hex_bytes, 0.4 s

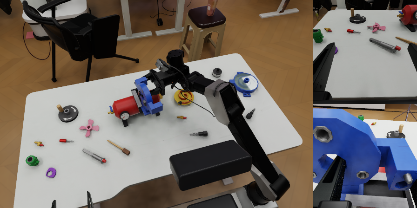R -62 633 513, -90 2 -43, -43 1 90, 67. L -259 682 113, -25 -3 97, 97 1 25, 94. Camera 805, 0 82 57, 100 0 0

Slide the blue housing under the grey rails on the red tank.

7F284981983E81D86FB83800800800800800800000
